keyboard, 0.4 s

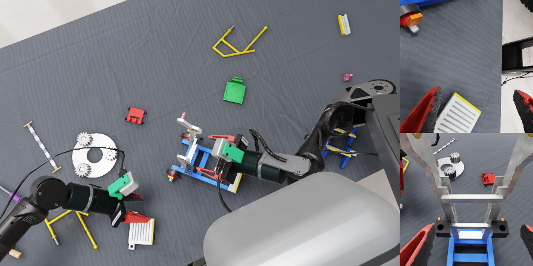R 23 733 123, -82 49 30, 35 1 94, 79. L -152 801 -9, 74 66 -15, 39 -60 -70, 64. Camera 923, 0 97 23, 100 0 0

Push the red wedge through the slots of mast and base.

R> d13 r15 w9 x1 L> d16 r2 s16 i4 e3 j1 x9
